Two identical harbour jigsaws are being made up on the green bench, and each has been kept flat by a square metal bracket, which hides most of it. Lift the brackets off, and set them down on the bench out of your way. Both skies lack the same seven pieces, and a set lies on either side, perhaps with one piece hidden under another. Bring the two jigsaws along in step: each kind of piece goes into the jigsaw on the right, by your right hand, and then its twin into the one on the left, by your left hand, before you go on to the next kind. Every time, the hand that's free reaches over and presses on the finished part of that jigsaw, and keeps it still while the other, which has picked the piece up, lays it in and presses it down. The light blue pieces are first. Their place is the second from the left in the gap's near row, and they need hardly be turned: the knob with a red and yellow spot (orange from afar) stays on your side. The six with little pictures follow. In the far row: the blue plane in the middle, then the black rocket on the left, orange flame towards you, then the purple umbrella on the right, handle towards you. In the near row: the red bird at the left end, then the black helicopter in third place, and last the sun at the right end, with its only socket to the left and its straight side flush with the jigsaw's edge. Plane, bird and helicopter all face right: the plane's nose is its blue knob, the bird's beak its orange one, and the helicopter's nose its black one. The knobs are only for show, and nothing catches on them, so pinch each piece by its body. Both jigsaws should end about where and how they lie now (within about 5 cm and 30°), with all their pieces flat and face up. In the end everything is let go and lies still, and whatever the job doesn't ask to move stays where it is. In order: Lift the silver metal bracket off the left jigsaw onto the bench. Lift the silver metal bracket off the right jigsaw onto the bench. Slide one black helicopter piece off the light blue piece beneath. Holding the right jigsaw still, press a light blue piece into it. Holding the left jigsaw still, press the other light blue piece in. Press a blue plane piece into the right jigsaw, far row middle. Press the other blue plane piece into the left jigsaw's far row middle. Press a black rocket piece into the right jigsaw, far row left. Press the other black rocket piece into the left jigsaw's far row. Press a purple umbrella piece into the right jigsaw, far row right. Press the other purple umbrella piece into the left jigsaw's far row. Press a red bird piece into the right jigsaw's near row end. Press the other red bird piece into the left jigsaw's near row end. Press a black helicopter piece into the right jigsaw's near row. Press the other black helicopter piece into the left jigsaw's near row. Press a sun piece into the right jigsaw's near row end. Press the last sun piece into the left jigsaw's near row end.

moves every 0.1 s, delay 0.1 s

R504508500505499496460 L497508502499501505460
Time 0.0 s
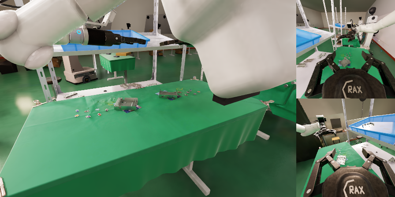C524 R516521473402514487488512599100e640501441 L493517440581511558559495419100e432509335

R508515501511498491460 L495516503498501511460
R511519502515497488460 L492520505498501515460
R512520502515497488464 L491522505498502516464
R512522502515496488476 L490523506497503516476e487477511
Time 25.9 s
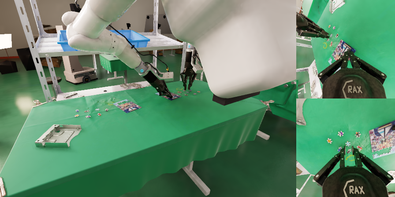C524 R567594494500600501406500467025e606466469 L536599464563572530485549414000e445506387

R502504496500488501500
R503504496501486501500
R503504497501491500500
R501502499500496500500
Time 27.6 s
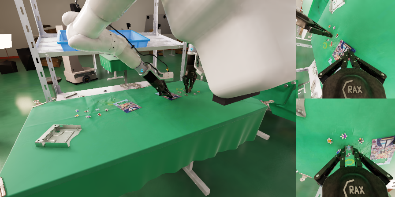C524 R568598492499600501414500450020e608468469 L536599464563572530485549414000e445506387

hold
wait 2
R494492499500500500490
R488483498
R478483498500498500490
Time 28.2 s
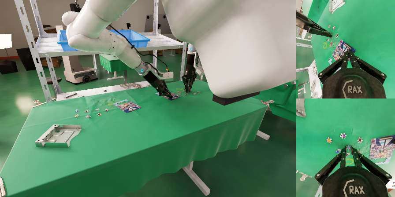C524 R566596492499600501414500450017e607467469 L536599464563572530485549414000e445506387

R473487497500496500490
R469495496500496500490
R468500497501496500490
R467503496500496500490
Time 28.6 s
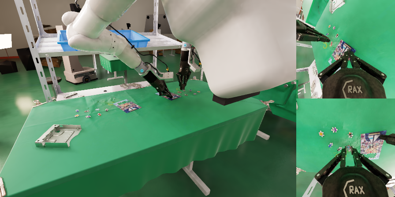C524 R555592490499600501416500446017e599465470 L536599464563572530485549414000e445506387

R468503496500496500490
R468502495500496499490
R468503494500496499490
R469503495500496500490
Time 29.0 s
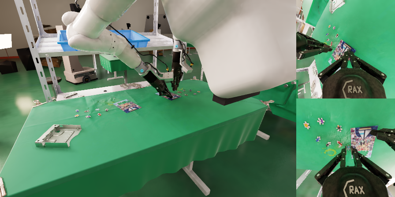C524 R542594489499600501419500441017e587467470 L536599464563572530485549414000e445506387

R475503496500496500490
R481502497
R484502497
R488502498500499500490e488509497
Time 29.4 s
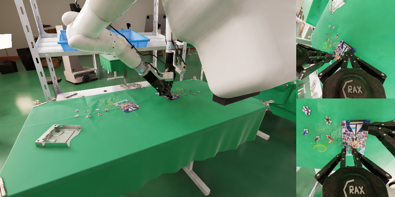C524 R532595487499600501422500438017e578469469 L536599464563572530485549414000e445506387

R490501498e491509498
R494501499500499499490
R494501500
R494501499
